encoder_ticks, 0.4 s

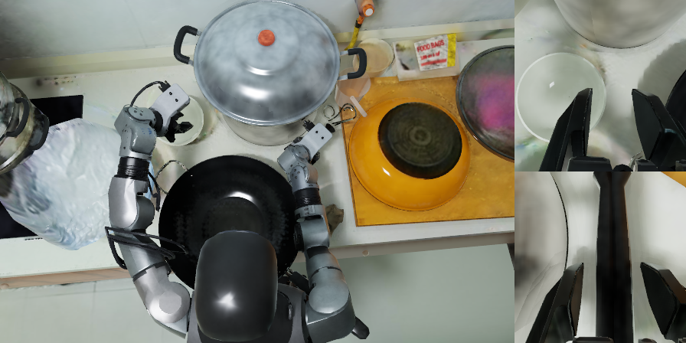R joints -67 -1 -10 48 51 24 -57, 417 -145 16, 50 -34 -80, -71 -69 -15, 46. L joints -97 49 -55 51 -27 46 -66, 422 166 170, 39 -45 -80, -75 -66 0, 32. Camera 33 -23 1023, 30 2 -95, 2 -100 -1
1290,2034,1932,2599,2623,2326,1398,46,939,2605,1419,2626,1744,2577,1297,32

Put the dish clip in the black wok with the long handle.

1273,2036,1935,2639,2609,2310,1404,34,939,2605,1419,2626,1744,2577,1297,32
